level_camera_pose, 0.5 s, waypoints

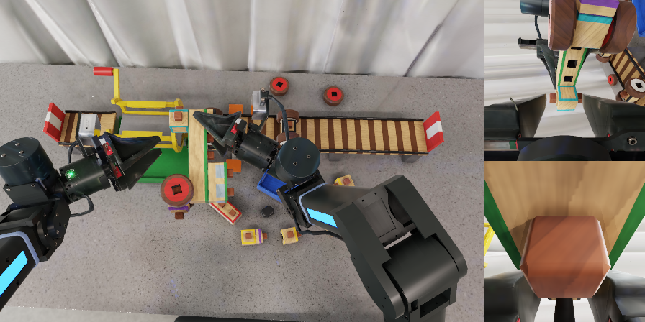R -80 566 274, -88 -10 46, 7 -99 -8, 31. L -151 549 215, 84 19 50, -18 98 -8, 46. Camera 845, -1 94 33, 100 1 0
R480642319412490546507401492031 L462637304584519550482598492046

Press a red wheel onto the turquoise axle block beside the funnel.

R477641319413490549513401503000 L465638303585515550486599494046
